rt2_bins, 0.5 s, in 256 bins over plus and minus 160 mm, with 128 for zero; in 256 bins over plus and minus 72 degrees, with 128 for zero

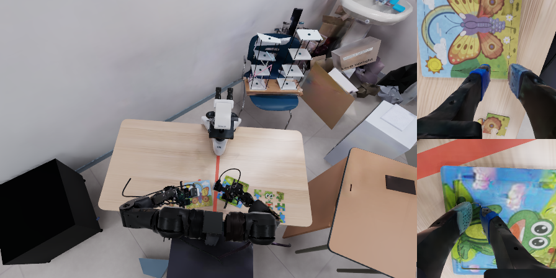R 216 -59 15, 7 20 -98, 95 -30 1, 12. L 167 134 74, 9 -41 -91, -97 -23 1, 19. Camera -101 25 1319, 46 3 -89, 7 -100 1

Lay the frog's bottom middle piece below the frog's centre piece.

0 129 131 136 130 127 129 239 128 128 128 128 128 128 200
